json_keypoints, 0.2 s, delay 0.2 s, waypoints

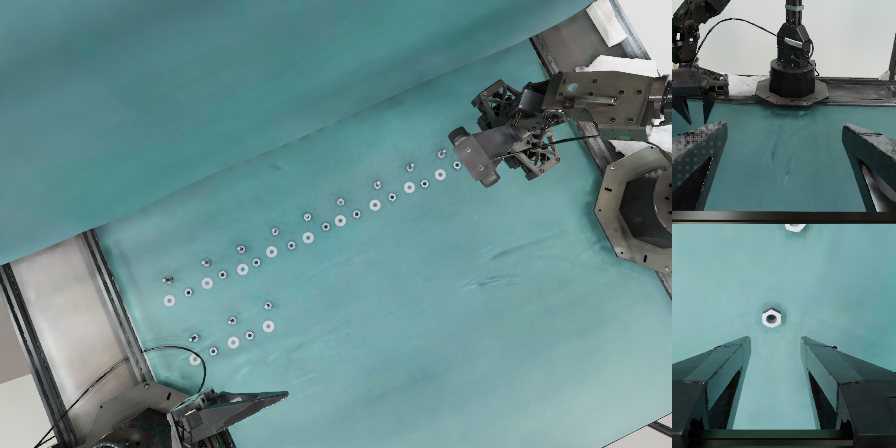R 213 -261 51, 1 0 -100, 99 17 1, 27. L 8 183 307, 3 -100 3, -100 -3 0, 62. Camera 136 75 760, 10 -5 -99, -42 -91 0
{"right": {"points": [211.1, -261.7, 171.3, 189.8, -265.1, 50.9, 235.8, -257.4, 51.6]}, "left": {"points": [4.8, 303.2, 303.0, -32.8, 182.1, 307.2, 49.5, 184.6, 306.8]}}

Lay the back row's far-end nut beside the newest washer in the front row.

{"right": {"points": [211.5, -263.8, 167.6, 188.4, -267.3, 47.6, 234.8, -260.2, 47.6]}, "left": {"points": [4.8, 303.2, 303.6, -32.8, 182.1, 307.8, 49.5, 184.5, 307.5]}}
